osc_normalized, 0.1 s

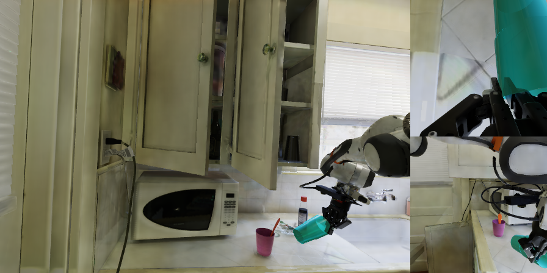R 512 -440 87, 17 30 -94, 94 -34 6, 8. Camera 89 503 476, 84 -54 0, -54 -84 5

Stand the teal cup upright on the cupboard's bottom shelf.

[-0.002, -0.003, 0.002, 0.000, 0.000, 0.000, 1.00]
